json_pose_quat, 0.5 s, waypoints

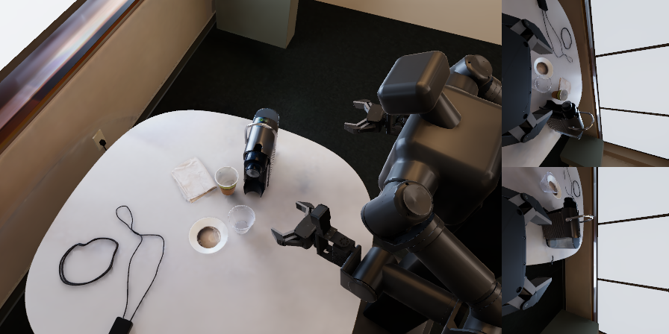R 261 -228 299, 95 15 -27, 16 -99 2, 100. L 254 232 301, 96 -13 -26, -14 -99 -2, 107. Camera 57 726 1333, 29 -47 -83, -84 -54 2
{"right": {"position": [0.261, -0.228, 0.299], "rotation": [0.041, -0.794, -0.067, -0.603], "gripper": 0.100}, "left": {"position": [0.254, 0.232, 0.301], "rotation": [0.035, 0.792, -0.064, 0.607], "gripper": 0.107}}

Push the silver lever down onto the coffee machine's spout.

{"right": {"position": [0.314, -0.184, 0.303], "rotation": [0.065, -0.779, -0.091, -0.617], "gripper": 0.011}}
